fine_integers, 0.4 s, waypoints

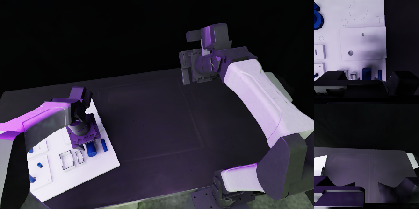R 336 -249 222, 74 1 -67, 0 -100 -1, 73. L 276 150 40, 27 4 -96, 17 -98 1, 46. Camera -131 8 719, 61 -16 -78, -25 -97 0
33590,-24852,22245,-28645,29,-12668,7308,27569,15036,3993,-30801,-2698,-4364,4593

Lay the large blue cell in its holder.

33582,-24852,22207,-28653,33,-12648,7319,27345,15297,3254,-30862,-2506,-4080,4590
